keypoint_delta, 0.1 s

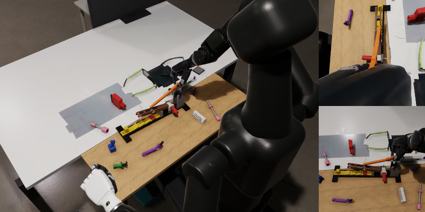R 75 901 945, -34 85 -39, -61 12 78, 9, tips -30 92 168, -32 128 174, -33 99 117, -52 101 114, -69 103 109. L -190 891 533, -13 49 86, -73 -64 25, 15, tips -7 92 172, -7 131 183, 6 98 122, 25 101 123, 44 103 122. Camera 1054, 0 74 68, 100 0 0

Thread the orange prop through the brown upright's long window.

R500500500494501505505499491t500500500i500500500m500500500 L500500500511509497489491504t500500500i500500500
